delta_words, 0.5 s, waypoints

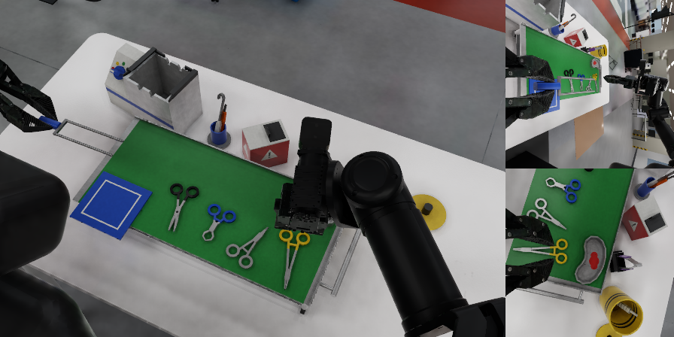R 88 864 441, 2 97 22, 99 2 -16, 24. L -373 774 612, 82 42 -39, -43 1 -90, 14. Camera 1007, 0 83 55, 100 0 0

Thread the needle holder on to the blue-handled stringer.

R left 20 up 2 near 66 tipnear 7 cw 2 tipleft 1 close 1 L right 0 tipaway 0 close 14
